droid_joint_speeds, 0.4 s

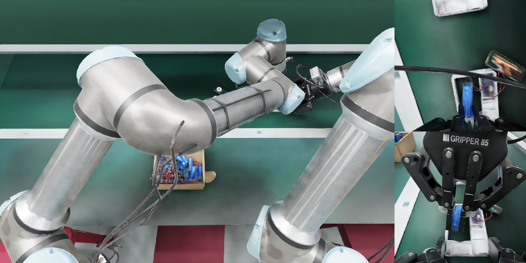R joints 58 -55 103 -106 -51 49, 571 -313 13, 0 74 -67, 100 -3 -3, 63. L joints 39 -40 67 -124 -105 -312, 557 -281 29, -13 -26 -96, 98 -18 -8, 13. Camera -2 5 869, 47 -1 -88, 0 -100 0

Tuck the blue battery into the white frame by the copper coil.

[0.00, 0.00, 0.00, 0.00, 0.00, 0.00, 0.42, -0.01, 0.01, -0.03, 0.04, 0.04, -0.03, 0.71]
